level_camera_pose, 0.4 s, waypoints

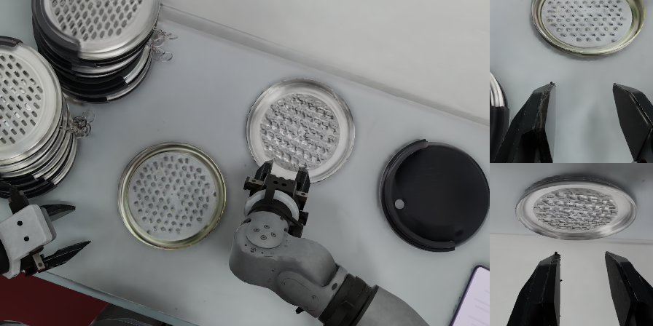R 52 914 152, 21 73 65, -96 4 27, 34. L -221 948 82, 72 59 35, 45 -1 -89, 44. Camera 991, 0 98 17, 100 0 0
R513728288521573565404504527034 L445737270572559535545499411044

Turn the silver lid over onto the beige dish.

R507732292522579558407534489026
